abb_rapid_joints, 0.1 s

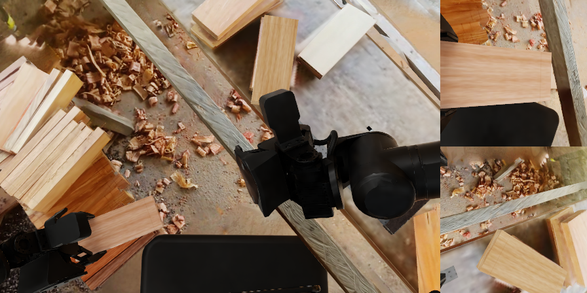R joints 71 -127 -57 -145 -135 0 -64, 368 -89 353, 55 16 -82, 26 -97 -1, 105. L joints -2 106 -49 -135 41 14 -22, 231 288 193, 10 -48 -87, -97 -25 2, 74. Camera 191 18 1119, 22 -3 -98, -12 -99 0
T_ROB_R: MoveAbsJ [71.3,-126.9,-57.0,-144.9,-134.7,0.1,-64.1], vmax, fine, tool0;
T_ROB_R: g_MoveTo 104.5;
T_ROB_L: MoveAbsJ [-2.5,105.9,-49.5,-134.9,41.1,14.4,-22.3], vmax, fine, tool0;
T_ROB_L: g_MoveTo 73.8;

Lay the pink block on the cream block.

T_ROB_R: MoveAbsJ [68.7,-123.8,-55.3,-147.2,-129.9,10.2,-56.6], vmax, fine, tool0;
T_ROB_R: g_MoveTo 104.3;
T_ROB_L: MoveAbsJ [-4.1,90.4,-35.9,-136.9,30.8,29.1,-39.4], vmax, fine, tool0;
T_ROB_L: g_MoveTo 32.8;
